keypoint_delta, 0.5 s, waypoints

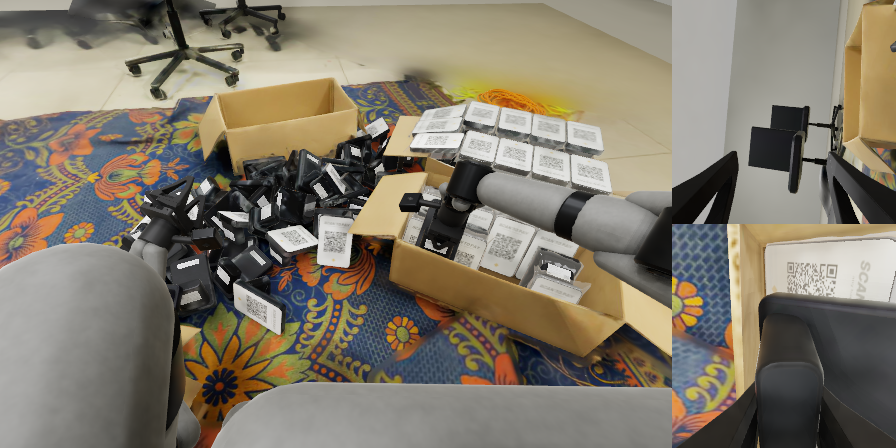R 249 576 504, 0 99 12, 43 -11 90, 32. L -275 434 505, 34 -20 92, 7 98 18, 56. Base. Camera 779, 1 72 69, 100 -2 0

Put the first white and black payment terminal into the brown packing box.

R499497503513497531486504474 L500500500500504501500496499
